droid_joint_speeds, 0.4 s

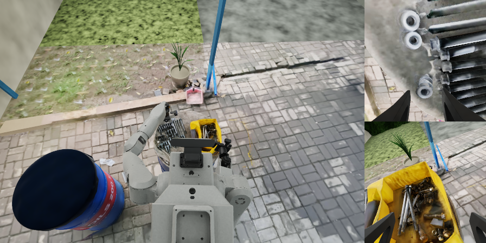R joints 31 7 -8 127 -14 -29 3, 439 -255 154, 93 0 -36, -11 -95 -28, 89. L joints 45 26 -52 -60 -36 34 79, 690 194 36, 0 0 -100, -98 -18 0, 38. Camera -154 37 1460, 50 1 -86, 2 -100 1

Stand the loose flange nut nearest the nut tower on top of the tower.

[0.00, 0.00, 0.00, 0.00, 0.00, 0.00, 0.00, 0.01, 0.12, 0.14, -0.03, -0.32, -0.04, 0.16, 0.30, 0.57]
